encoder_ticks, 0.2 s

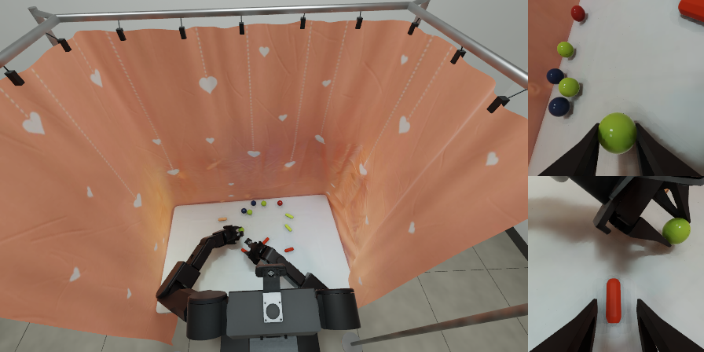R joints -12 7 46 -100 -15 7 53, 349 103 49, 44 64 -63, 83 -56 0, 36. L joints 24 -36 -36 88 -5 -39 -8, 469 148 35, 54 -63 -56, -81 -19 -56, 33. Camera -117 26 1252, 63 -2 -78, -3 -100 -1
1908,2125,2576,907,1874,2125,2653,36,2317,1643,1638,3045,1985,1609,1959,33

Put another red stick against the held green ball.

1908,2122,2580,923,1879,2126,2640,38,2317,1643,1638,3045,1985,1609,1959,26
